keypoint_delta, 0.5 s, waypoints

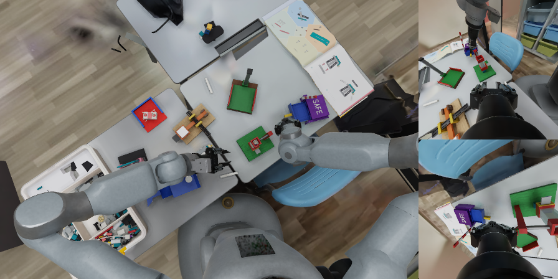R 296 1101 241, 12 86 49, -95 25 -21, 0. L 75 1085 92, 65 74 17, 7 17 -98, 34. Camera 1165, 0 99 15, 100 0 0

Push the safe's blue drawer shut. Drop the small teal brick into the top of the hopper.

R500501499502500500502500500 L526531507528469533505478520
